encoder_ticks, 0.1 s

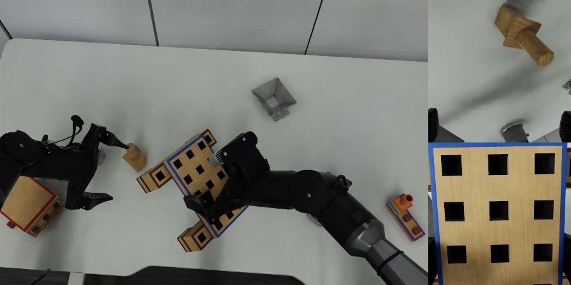R joints 37 88 -61 47 38 -37, 257 15 229, 19 71 -67, 74 -55 -38, 95. L joints 3 84 -50 -39 54 -44, 292 208 160, 24 -51 -83, 89 -23 40, 99. Camera 28 -14 943, 40 4 -92, 9 -100 0
2470,3049,1350,2578,2477,1624,95,2085,2999,1476,1601,2664,1543,99

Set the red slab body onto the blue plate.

2496,3094,1321,2501,2497,1617,54,2110,2996,1491,1713,2640,1519,100
